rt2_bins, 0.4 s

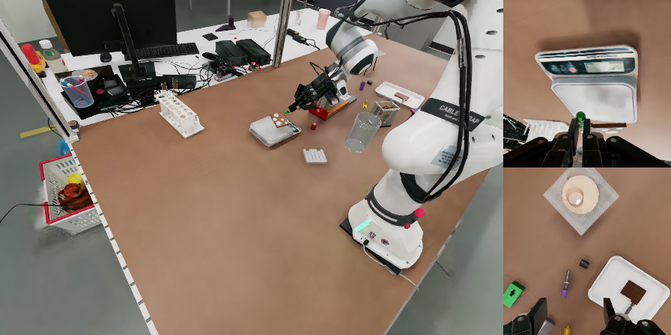R 534 -347 311, 0 0 -100, -76 -64 0, 66. L 505 396 115, 32 64 -69, -94 26 -20, 10. Camera 4 1103 672, 47 -47 -75, -64 -76 8

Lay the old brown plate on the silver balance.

0 128 128 128 128 128 128 64 139 147 110 146 143 121 255
